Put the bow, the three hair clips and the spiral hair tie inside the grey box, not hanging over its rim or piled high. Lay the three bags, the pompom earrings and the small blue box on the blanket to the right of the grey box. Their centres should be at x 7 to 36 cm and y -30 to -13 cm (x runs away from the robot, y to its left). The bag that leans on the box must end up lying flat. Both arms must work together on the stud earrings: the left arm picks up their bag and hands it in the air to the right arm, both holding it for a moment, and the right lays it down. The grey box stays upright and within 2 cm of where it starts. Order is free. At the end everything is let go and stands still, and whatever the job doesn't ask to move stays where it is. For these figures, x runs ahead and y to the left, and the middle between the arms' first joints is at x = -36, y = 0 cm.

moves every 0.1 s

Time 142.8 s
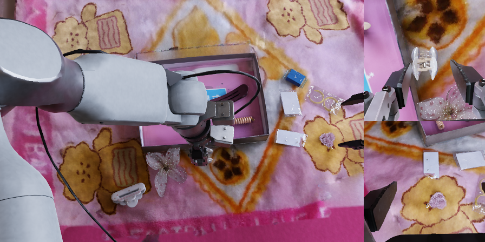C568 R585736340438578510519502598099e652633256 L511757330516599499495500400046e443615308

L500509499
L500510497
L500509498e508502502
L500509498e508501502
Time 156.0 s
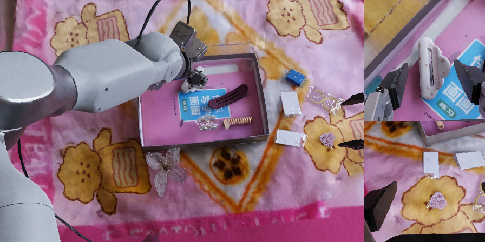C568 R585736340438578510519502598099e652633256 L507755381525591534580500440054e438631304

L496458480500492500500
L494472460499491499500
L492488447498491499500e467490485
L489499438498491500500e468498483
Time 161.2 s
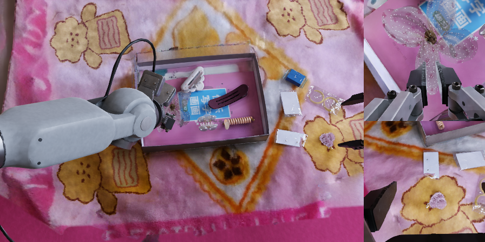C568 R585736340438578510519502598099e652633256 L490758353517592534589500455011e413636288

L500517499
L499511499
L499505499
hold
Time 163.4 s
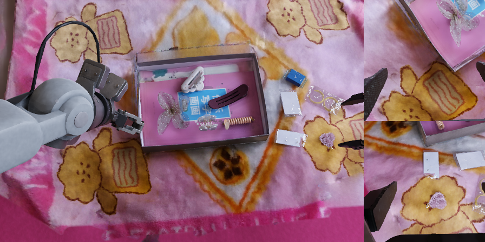C568 R585736340438578510519502598099e652633256 L466732344517593533589499455099e393617268

L496495499
L499498501
hold
L499498501
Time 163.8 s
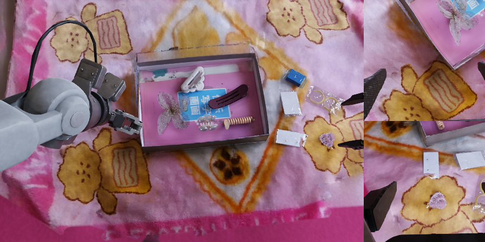C568 R585736340438578510519502598099e652633256 L466732344518593533589499455100e393616267

L499498501
L499499501
hold
hold
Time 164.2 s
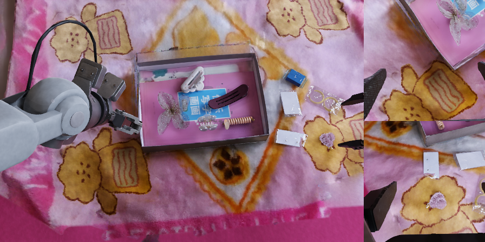C568 R585736340438578510519502598099e652633256 L466732344518593533589499455100e393616267

hold
hold
hold
hold
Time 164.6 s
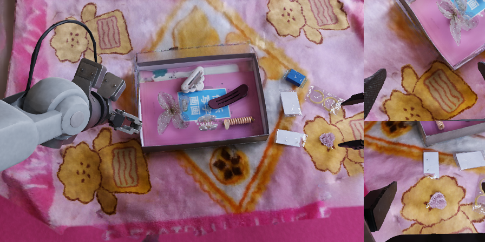C568 R585736340438578510519502598099e652633256 L466731344518593533589499455100e393616267

hold
hold
hold
hold
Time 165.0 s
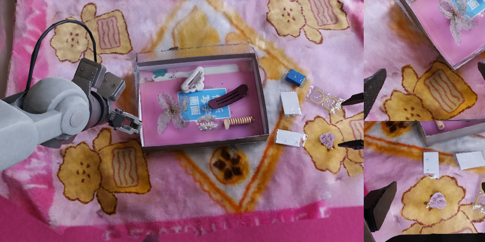C568 R585736340438578510519502598099e652633256 L466731344518593533589499455100e393616267

done
